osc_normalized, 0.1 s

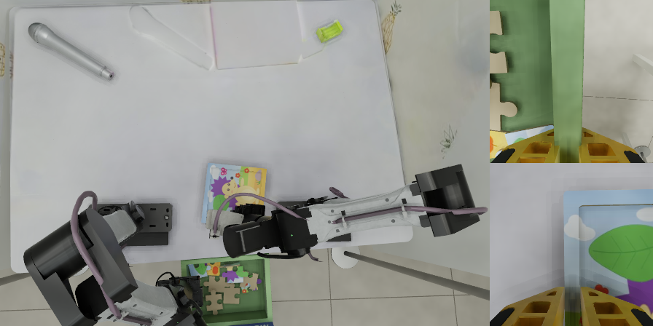R -18 -18 40, 7 46 -89, 99 -11 2, 9. L -175 101 -39, -1 -3 -100, -5 100 -3, 6. Camera -1 7 859, 16 -7 -98, -2 -100 7

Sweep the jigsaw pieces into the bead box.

[0.166, -0.020, 0.005, 0.002, -0.005, -0.032, 1.00, 0.000, 0.000, 0.000, 0.000, 0.000, 0.000, 1.00]
